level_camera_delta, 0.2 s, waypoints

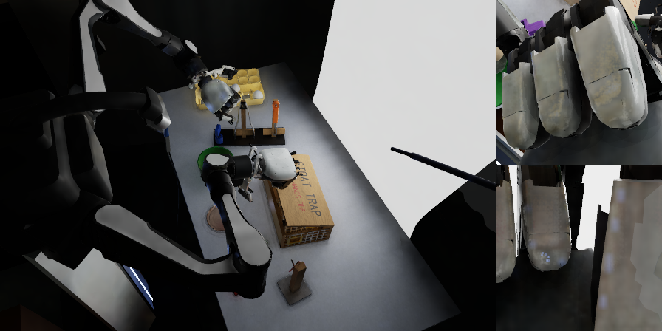R 64 857 612, -1 75 66, -99 9 -12, 17, tips 34 93 68, 35 49 73, 22 72 5, 35 72 -11, 51 70 -24. L -68 882 886, -4 100 -1, 50 2 -87, 48, tips 35 -109 74, 37 -35 76, 19 -71 12, 34 -70 -2, 41 -78 -26. Camera 1023, 0 80 60, 100 0 0

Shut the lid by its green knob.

R491530497499499497483t500500500i500500500r500500500 L485507521501486499510t500499500i500501500
